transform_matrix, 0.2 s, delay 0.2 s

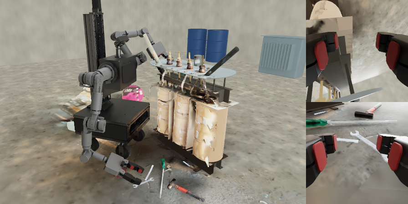R 337 -361 34, 86 23 -45, 23 -97 -6, 106. L 298 464 706, 55 0 -84, 51 79 33, 106. Camera 945 -1737 1199, -32 88 -34, 94 34 0
right matrix: 0.447 0.232 0.864 0.337 0.050 -0.971 0.235 -0.361 0.893 -0.062 -0.446 0.034; gripper: 0.106
left matrix: -0.659 0.515 0.548 0.298 0.614 0.789 -0.003 0.464 -0.434 0.335 -0.836 0.706; gripper: 0.106

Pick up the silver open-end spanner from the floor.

right matrix: 0.447 0.224 0.866 0.335 0.039 -0.972 0.231 -0.356 0.894 -0.070 -0.443 0.034
left matrix: -0.660 0.514 0.549 0.298 0.612 0.791 -0.005 0.464 -0.436 0.333 -0.836 0.706
